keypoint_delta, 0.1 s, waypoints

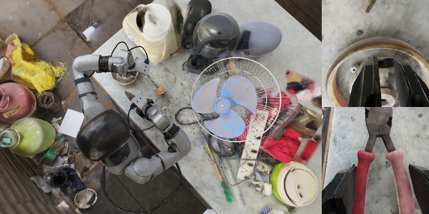R -100 900 140, -46 81 36, 66 4 75, 55. L -134 899 303, 10 99 -4, -27 -2 -96, 16. Camera 938, -1 99 14, 100 1 0

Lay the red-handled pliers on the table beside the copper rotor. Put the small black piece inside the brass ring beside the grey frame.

R494516505513503512493498492 L500511501507499517498499487
